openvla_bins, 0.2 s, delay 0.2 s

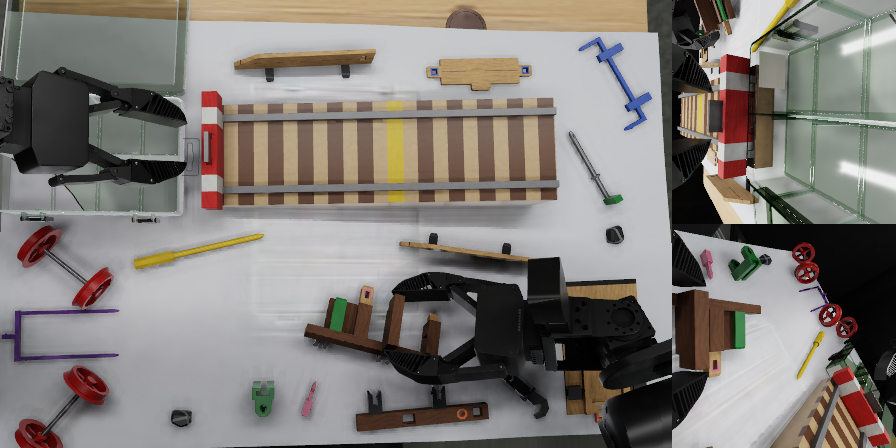R 63 114 663, -93 2 36, 18 -84 51, 68. L -165 -82 603, 73 3 69, -2 -100 7, 39. Camera 699, 9 -7 -99

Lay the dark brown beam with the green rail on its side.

128 128 128 128 128 128 53 128 128 128 128 128 128 107
